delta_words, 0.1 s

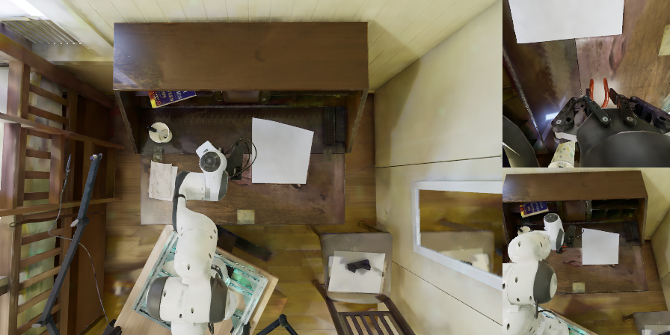R -136 1365 65, 0 100 2, -8 2 -100, 48. Camera 1458, 0 100 4, 100 0 0

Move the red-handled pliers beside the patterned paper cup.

R left 36 down 2 away 84 tipnear 2 cw 9 close 41
